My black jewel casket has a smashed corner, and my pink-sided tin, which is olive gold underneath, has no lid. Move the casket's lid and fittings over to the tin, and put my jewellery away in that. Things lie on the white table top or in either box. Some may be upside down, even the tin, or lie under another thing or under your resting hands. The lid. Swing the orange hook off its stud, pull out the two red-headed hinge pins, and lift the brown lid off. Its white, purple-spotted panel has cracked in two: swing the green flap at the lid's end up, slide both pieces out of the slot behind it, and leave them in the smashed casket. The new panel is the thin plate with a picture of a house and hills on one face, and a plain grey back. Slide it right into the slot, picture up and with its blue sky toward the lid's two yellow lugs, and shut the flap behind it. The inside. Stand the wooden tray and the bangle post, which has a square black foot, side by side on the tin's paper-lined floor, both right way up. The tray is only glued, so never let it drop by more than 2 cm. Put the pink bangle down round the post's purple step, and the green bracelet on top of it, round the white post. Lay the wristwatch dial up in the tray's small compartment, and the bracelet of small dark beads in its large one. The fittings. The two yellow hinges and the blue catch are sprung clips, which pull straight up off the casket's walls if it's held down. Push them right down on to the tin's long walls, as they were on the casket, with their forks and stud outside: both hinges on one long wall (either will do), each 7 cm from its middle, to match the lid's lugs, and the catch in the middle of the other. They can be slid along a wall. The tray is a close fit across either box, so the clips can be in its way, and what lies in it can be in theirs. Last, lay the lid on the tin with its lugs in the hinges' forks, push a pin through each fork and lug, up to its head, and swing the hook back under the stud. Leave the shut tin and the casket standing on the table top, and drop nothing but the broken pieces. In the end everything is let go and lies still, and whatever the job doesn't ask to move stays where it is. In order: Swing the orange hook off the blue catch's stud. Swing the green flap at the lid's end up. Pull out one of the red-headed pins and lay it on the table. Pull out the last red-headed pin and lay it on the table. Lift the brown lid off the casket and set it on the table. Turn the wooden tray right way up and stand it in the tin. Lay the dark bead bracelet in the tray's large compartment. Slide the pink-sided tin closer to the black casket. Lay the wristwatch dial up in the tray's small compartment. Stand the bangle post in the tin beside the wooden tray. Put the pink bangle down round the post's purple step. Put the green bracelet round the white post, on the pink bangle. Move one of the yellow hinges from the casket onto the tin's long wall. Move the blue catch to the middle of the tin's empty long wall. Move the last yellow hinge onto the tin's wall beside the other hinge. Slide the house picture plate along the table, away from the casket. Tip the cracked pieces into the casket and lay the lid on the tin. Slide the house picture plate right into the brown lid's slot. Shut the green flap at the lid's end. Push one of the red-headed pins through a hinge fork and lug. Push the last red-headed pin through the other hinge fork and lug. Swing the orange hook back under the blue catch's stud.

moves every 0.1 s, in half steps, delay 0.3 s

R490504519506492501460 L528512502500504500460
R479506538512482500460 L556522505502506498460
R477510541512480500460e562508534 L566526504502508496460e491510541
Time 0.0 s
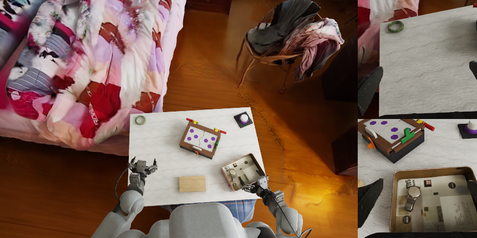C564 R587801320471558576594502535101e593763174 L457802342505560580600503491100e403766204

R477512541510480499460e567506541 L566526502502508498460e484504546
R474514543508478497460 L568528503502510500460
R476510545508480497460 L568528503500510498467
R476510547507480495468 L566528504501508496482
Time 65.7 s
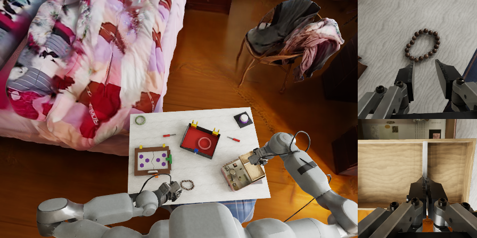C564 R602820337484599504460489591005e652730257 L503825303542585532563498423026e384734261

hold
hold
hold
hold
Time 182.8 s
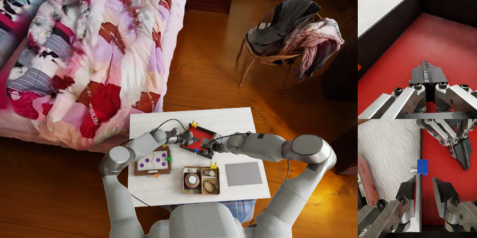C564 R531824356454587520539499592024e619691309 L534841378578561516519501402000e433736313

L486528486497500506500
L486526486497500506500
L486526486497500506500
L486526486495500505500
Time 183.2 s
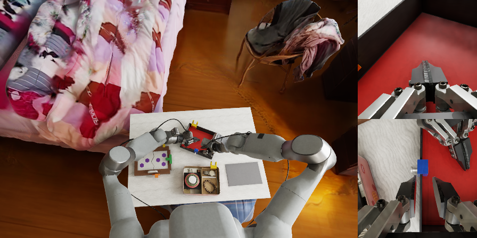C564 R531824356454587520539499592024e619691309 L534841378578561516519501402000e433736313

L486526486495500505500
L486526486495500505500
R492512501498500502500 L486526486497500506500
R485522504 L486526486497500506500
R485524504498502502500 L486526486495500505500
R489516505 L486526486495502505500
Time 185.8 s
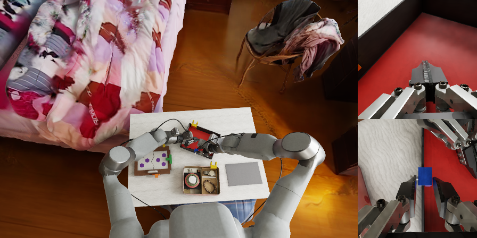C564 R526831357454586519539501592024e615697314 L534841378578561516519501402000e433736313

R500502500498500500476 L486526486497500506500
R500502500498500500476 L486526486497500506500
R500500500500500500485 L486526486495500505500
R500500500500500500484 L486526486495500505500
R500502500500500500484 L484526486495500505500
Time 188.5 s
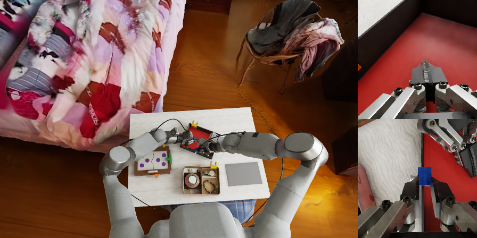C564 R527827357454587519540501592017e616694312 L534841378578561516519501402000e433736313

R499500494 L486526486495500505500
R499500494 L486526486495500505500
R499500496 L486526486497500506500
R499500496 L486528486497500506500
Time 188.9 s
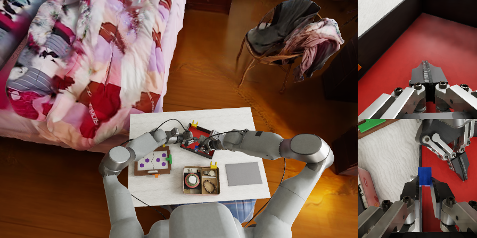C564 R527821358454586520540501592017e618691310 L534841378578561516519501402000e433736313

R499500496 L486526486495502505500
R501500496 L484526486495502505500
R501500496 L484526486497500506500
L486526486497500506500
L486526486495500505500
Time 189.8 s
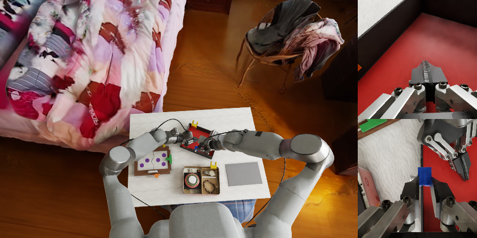C564 R526821358454586519540501592017e618692310 L534841378578561515519501402000e433736313

L486526486497500506500
L486526486495500507500
L486526486495500507500
L484526486497500506500
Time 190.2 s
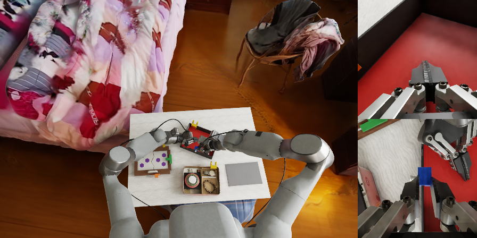C564 R526821357454586519540501592017e618692310 L534841378578561516519501402000e433736313

L484526486497500506500
L486526486495500505500
L486526486495500505500
R502492470500494500490 L484526486495500505500
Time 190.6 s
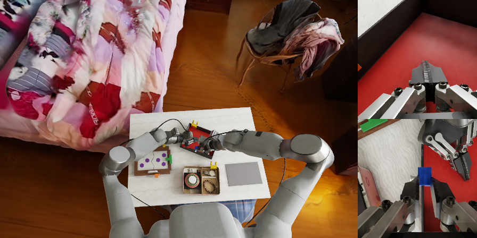C564 R526821357454586519540501592017e618691310 L534841378578561516519501402000e433736313

R504486440500490500490 L486526486497500506500
R500490454500492500490 L486526486497500506500
R500498454500492500490 L486526486495502505500
R503500442502490500490e531508476 L484526486495502505500
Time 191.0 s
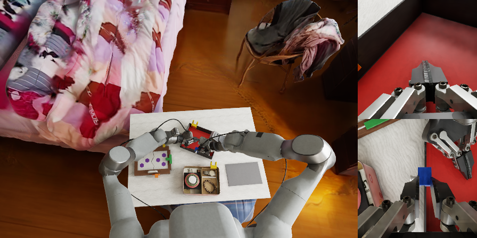C564 R527820354453587518537501593017e620691309 L534841378578561516519501402000e433736313

R505502428500490500490e538514473 L484526486497500506500
R501502426500490502490 L486526486497500506500
R500502423500488500490 L486526486497500506500
R501502426500488500490 L486526486495500505500
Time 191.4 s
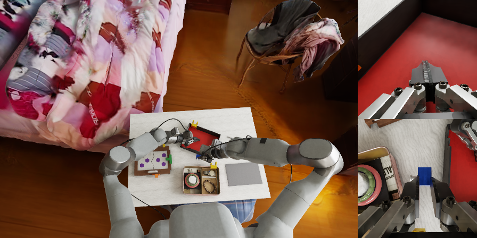C564 R528819343453587515531500595017e624690304 L534841378578561515519501402000e433736313

R501500428500488500490e528510473 L486526486495500505500
R503502426500488500490e532516470 L484526486497500506500
R501502428500490502490 L486526486497500506500
R503502426500490502490 L486526486495500505500
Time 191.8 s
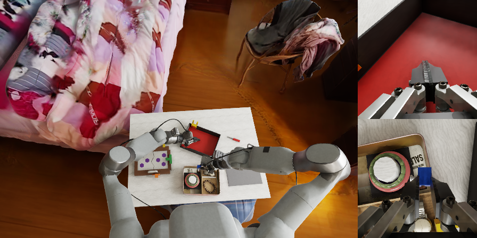C564 R529820328452587512522499597017e629691300 L534841378578561516519501402000e433736313

R503502426500488500490 L484528486495500505500
R501500432500490500490 L484528486495500505500
R501500458500494500490e516512482 L486526486497500506500
R502500466500494500490e516514482 L486526486497500506500
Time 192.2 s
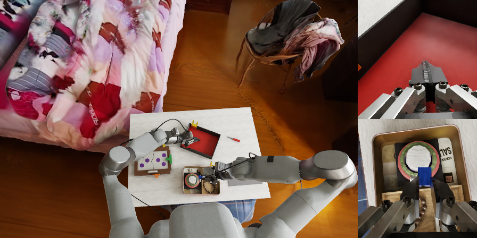C564 R530820313451587508514499599017e635693295 L534841378578561516519501402000e433736313

R500500466 L486526486497502506500
R499502462498494502490 L484526486495502505500
R500502470 L484526486495500505500
R501502476 L486526486497500506500
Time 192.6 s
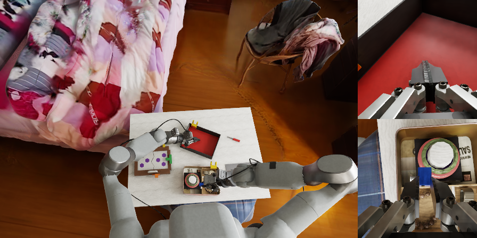C564 R531820305451587506509498600017e638694291 L534841378578561516519501402000e433736313

R500500482500498500490 L486528486497500506500
R500500486 L486526486495500505500
R502500488500498500490 L486526486495500505500
R502500488 L484526486497500506500
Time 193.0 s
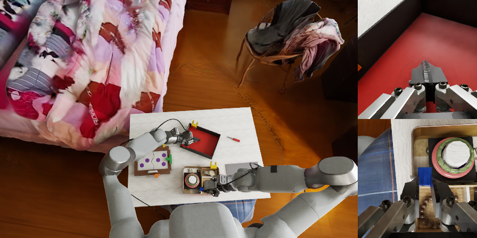C564 R531821299450586504506499600017e639695290 L534841378578561516519501402000e433736313

R500500488500498500490 L486526486497500506500
R499500490 L486528486495500505500
Re505508495 L486528486495500505500
Re505508495 L484526486497500506500
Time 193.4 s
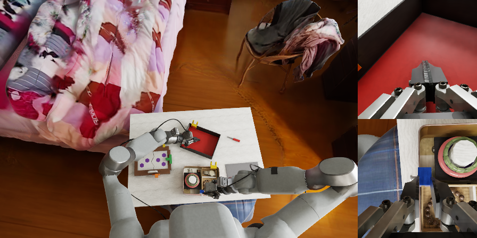C564 R532821296450587503505499600017e639695289 L534841378578561516519501402000e433736313

L486526486497500506500
L486526486495500505500
L484526486495500505500
L484528486495500505500
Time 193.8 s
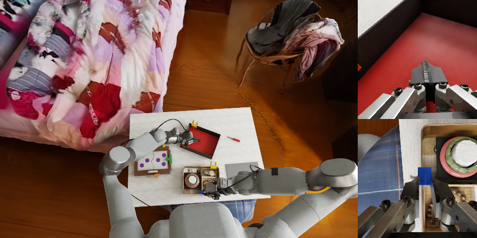C564 R532821296450587503504499600017e640696289 L534841378578561516519501402000e433736313

L486528486497500506500
L486526486497500506500
L486526486495500505500
L484526486495500507500
L484528486495500507500
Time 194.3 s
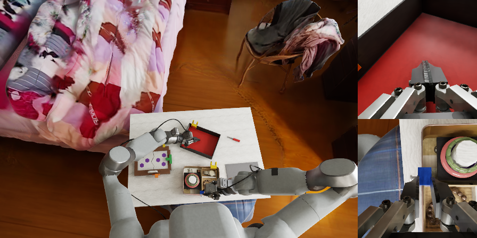C564 R532821295450587503504499600017e640696289 L534841378578561516519501402000e433736313

L486526486497500506500
L486526486497502506500
L486526486497502506500
L484526486497500506500
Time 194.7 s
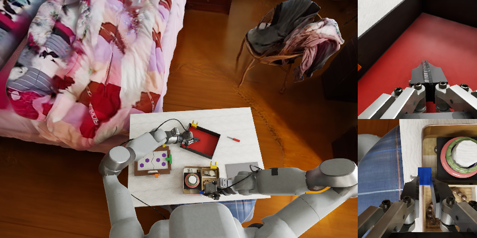C564 R532821295450587503504499600017e640696289 L534841378578561516519501402000e433736313

L484526486495500505500
L486526486495500505500
L486528486495500505500
L486528486497500506500
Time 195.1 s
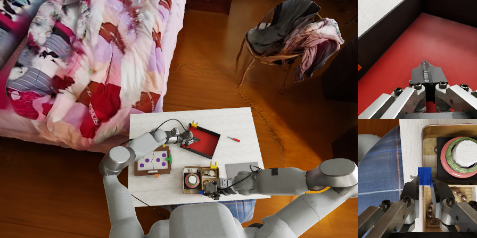C564 R532821295450587503504499600017e640696289 L534841378578561516519501402000e433736313

L486526486497500506500
R500508498500500500505 L486526486495500505500
R500516498 L486526486495500505500
R500524500 L486526486497500506500
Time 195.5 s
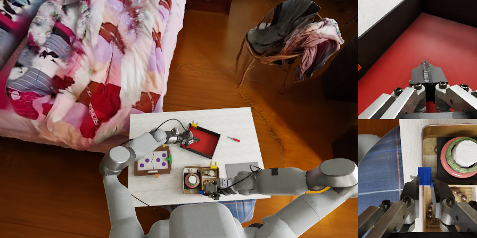C564 R532821295450587503504499600017e640696289 L534841378578561516519501402000e433736313

R502526502 L486526486497500506500
R502518502 L486526486495500505500
R501508506 L486526486495500505500
R501504510 L486526486495500505500
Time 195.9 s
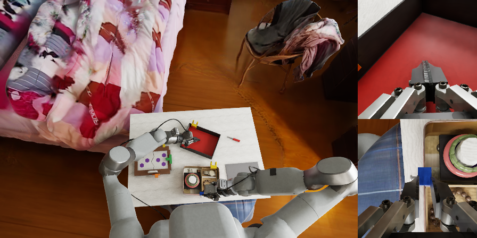C564 R531824294450587503504499600017e639698290 L534841378578561516519501402000e433736313

R501510508 L486526486497500506500
R499516504 L486526486497500506500
R499516504 L486526486495500505500
R502510502 L486526486495502505500
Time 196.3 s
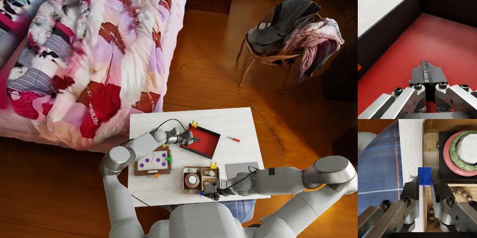C564 R532826295450587503504499600017e638699292 L534841378578561516519501402000e433736313

R502510502 L486528486497502506500
R502512500 L486526486497500506500
R504514501 L486526486495500505500
R502514500e502514500 L486528486495500505500
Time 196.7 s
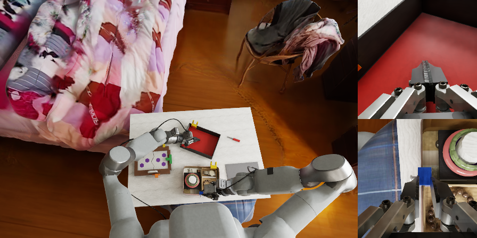C564 R531828296450586503504499600017e637700294 L534841378578561515519501402000e433736313

R502510500e502512498 L484528486495500505500
R502504500 L486526486497500506500
L486526486497500506500
L486526486497500506500
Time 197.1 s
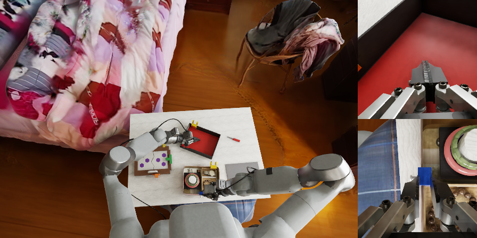C564 R531830296450586503504499600017e637702294 L534841378578561515518501402000e433736313

L486526486495500505500
L486526486495500505500
L484526486497500506500
L484526486497500506500
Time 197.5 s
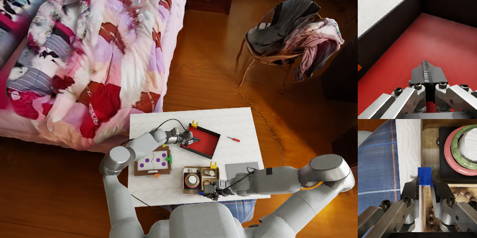C564 R531830296450586503504499600017e637702294 L534841378578561515519501402000e433736313

L486528486495500505500
L486528486495500507500
L484526486495500507500
L484526486497500506500
L486526486497500506500
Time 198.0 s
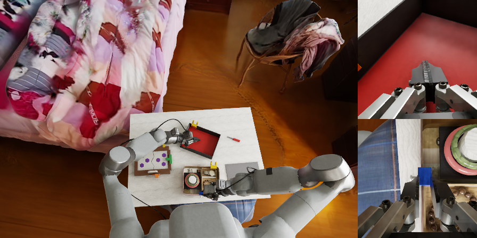C564 R531830296450586503504499600017e637702294 L534841378578561516519501402000e433736313

L486526486497500506500
R500506500500500498508 L484526486495500505500
R500510500 L484528486495500505500
R498508500 L486528486495500505500
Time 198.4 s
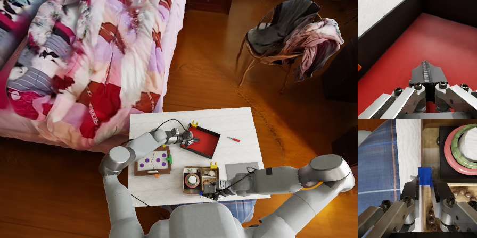C564 R531830296450587503504499600017e637702294 L534841378578561516519501402000e433736313

R498508500 L486526486497500506500
R498510500 L486526486497500506500
R498508500 L484526484495502505500
R498504500 L484526486495502505500
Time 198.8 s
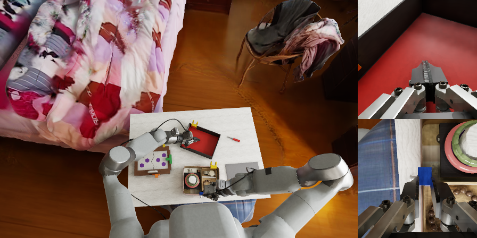C564 R532832296451587503504499600017e636703295 L534841378578561516519501402000e433736313

L486528486497500506500
L486528486497500506500
L486526486497500506500
L486526486495500505500
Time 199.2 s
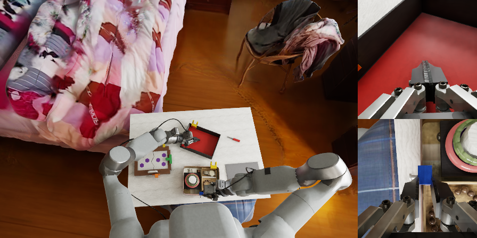C564 R532833296451587503504499600017e636703296 L534841378578561515519501402000e433736313

L486526486495500505500
L486526486495500505500
L486528486497500506500
L486526486497500506500
L486526486495500505500
L486526486495500505500
L486528486495500505500
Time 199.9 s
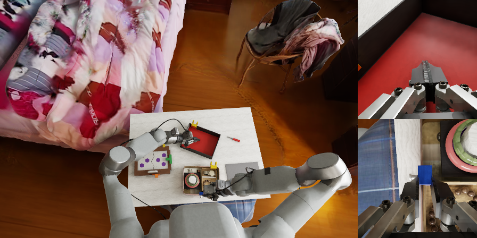C564 R532833296451587503504499600017e636704296 L534841378578561516519501402000e433736313

L486526486497500506500
R498500500502500502514 L486526486497500506500
R498500500502500502507 L486528486497500506500
L486526486495500505500
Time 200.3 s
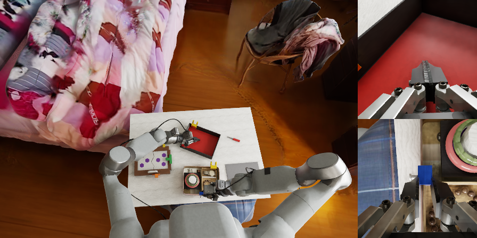C564 R532833296451587503504499600017e636704296 L534841378578561515519501402000e433736313

L486526486495500505500
L486526486495500505500
L486528486497500508500
L486528486497500508500
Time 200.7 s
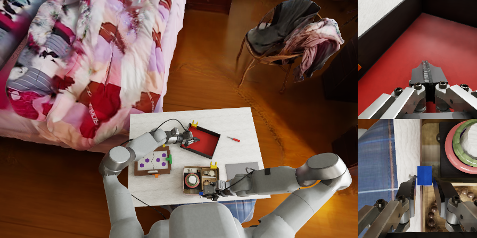C564 R531833296450587504504498600024e636704296 L534841378578561516519501402000e433736313

R506478499 L486526486495500505500
R512456498 L484526486495500505500
R511442505 L486526486495500505500
R509442505 L486526486497500506500
R505464507 L486528486497500506500
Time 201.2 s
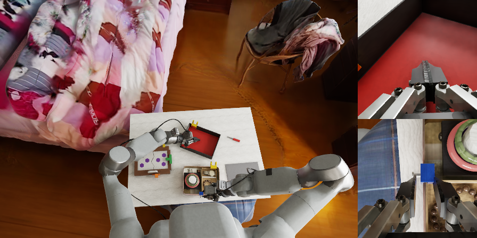C564 R533831295450587503504499600024e638702293 L534841378578561516519501402000e433736313

R499486506e510502483 L486526486495500505500
R499496504e505506493 L486526486495500505500
R498498502 L486528486495500505500
L486526486497500506500
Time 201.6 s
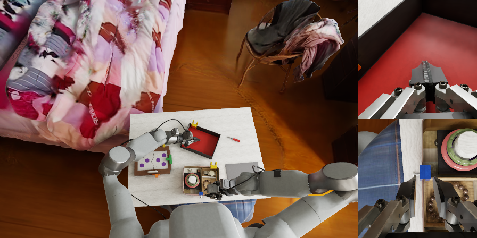C564 R535823295450587504504498600024e642698285 L534841378578561516519501402000e433736313

L486526486497500506500
L486526486497502506500
R499498504 L486526486495502505500
L486526486495500505500
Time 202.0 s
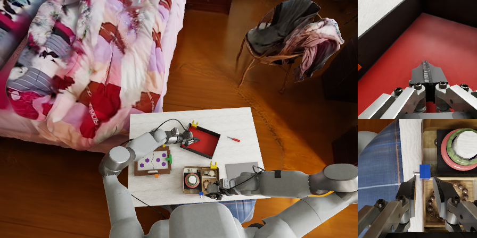C564 R535823295450587504504498600024e643698285 L534841378578561516519501402000e433736313

L486528486497500506500
L486528486497500506500
L486526486495500505500
L486526486495500505500
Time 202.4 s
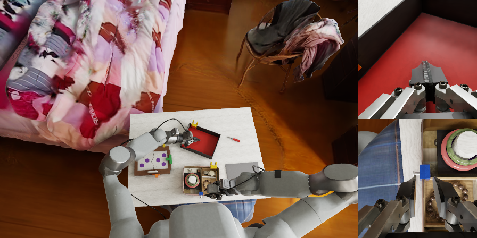C564 R535822295450587504504498600024e643698285 L534841378578561515519501402000e433736313

L486526486495500505500
L486526486497500506500
L486526486497500506500
L486526486495500505500
L486526486495500505500
L486526486495500505500
R496500530499502496500 L486528486497500506500
R494498560497506494500 L486526486497500506500
R494500576499506492500 L486526486495500505500
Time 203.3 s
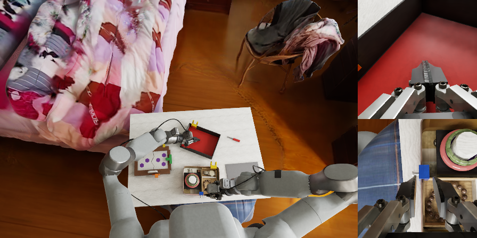C564 R535822296450587504504498600024e642698285 L534841378578561515519501402000e433736313

R498502546501504494500 L486526486495500505500
R496502544501504494500e488504519 L486528486495500505500
R495502556497506494500e480502528 L486526486497500506500
R492500576499508494500 L486526486497500506500
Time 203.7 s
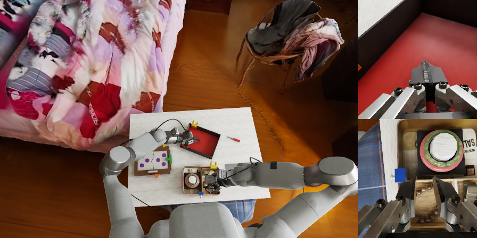C564 R534822306454589504508499600024e638696291 L534841378578561515519501402000e433736313

R498502548501506496500 L486526486495500505500
R498502544499504494500 L486526486495500507500
R495502556497506494500 L486528486497500508500
R492498578499506492500 L486526486497500506500
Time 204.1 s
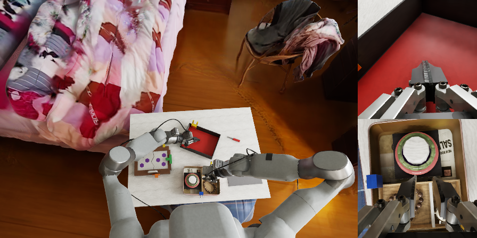C564 R532822318457590506512499599024e634696296 L534841378578561516519501402000e433736313

R498502544499504494500 L486526486497500506500
R496502548501506496500 L486526486495500505500
R497504558497508494500e459484533 L486526486495500505500
R495500574499508492500e449480540 L486526486495500505500
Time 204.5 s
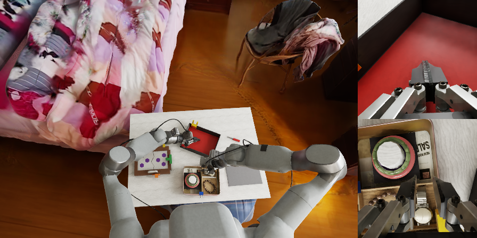C564 R531821329462592506515500599024e628694302 L534841378578561516519501402000e433736313

R500500550501504494500 L486526486497500506500
R500500546501504494500 L486526486497500506500
R496500560499506494500 L486526486495500505500
R492500576499508494500 L486526486495502505500
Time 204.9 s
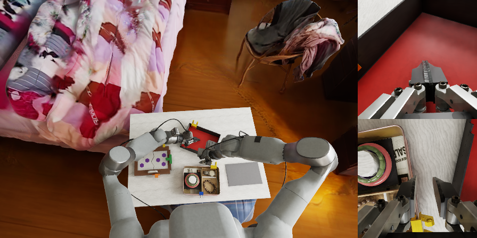C564 R530821340466594507520500598024e621692308 L534841378578561516519501402000e433736313

R498502548499506496500e455482524 L486526486497500506500
R498502546499506494500e451480524 L486526486497500506500
R502502561497506492500 L486526484497500506500
R496500578499508492500 L484526486495500505500
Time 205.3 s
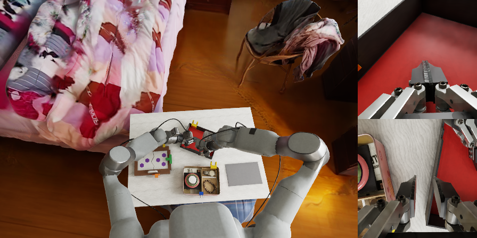C564 R529821351469595507523500597024e614691312 L534841378578561515519501402000e433736313

R498502548501506494500 L484526486495502505500
R496502544501504496500e453490518 L486528486495502505500
R497504556497506494500e438492524 L486528486497500506500
R498498580499508490500 L486526486497500506500
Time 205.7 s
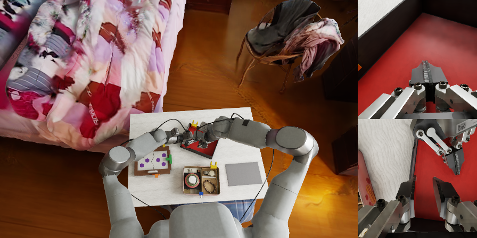C564 R529821363474596507527500596024e605689317 L534841378578561516519501402000e433736313

R501500553501506494500 L486526486497500506500
R498504546501506496500 L486526486497500506500
R497504558497506494500e441508519 L486526486495500505500
R493502570499506492500e431512521 L486526486495500505500
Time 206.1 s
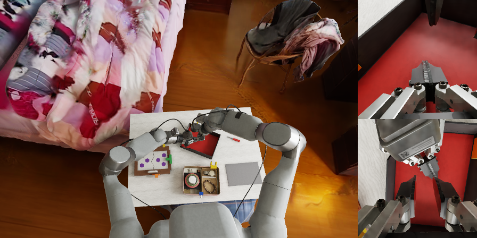C564 R528820374479597507531500595024e594689321 L534841378578561515519501402000e433736313

R501502553501506494500 L486526486497500506500
R503504537499506496500 L486526486497500506500
R502504534499504496500 L486528486495500505500
R497502536501504496500 L486526486495500505500
